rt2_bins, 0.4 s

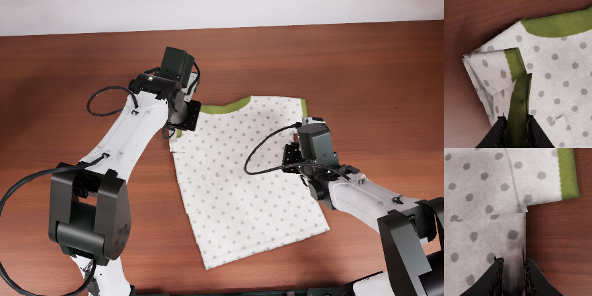R 356 -154 32, 61 12 -78, -5 -98 -19, 12. L 423 117 99, 28 -6 -96, -29 -96 -3, 11. Camera 22 24 895, 37 0 -93, -3 -100 -1

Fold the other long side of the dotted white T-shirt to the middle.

0 128 128 128 134 127 127 255 128 98 153 127 128 129 255
